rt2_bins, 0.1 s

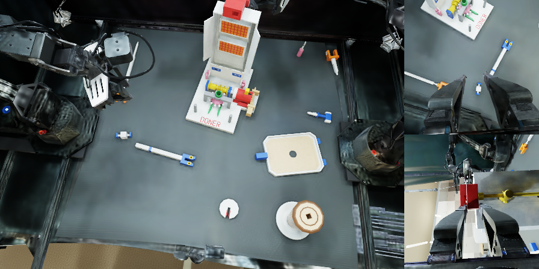R 270 -52 290, -53 84 -2, 2 -1 -100, 20. L 32 229 209, 18 -50 -85, -94 -35 0, 27. Camera -305 21 802, 38 2 -93, 9 -100 1

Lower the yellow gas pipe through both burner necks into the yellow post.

0 128 128 127 128 128 128 255 128 128 128 128 128 128 148
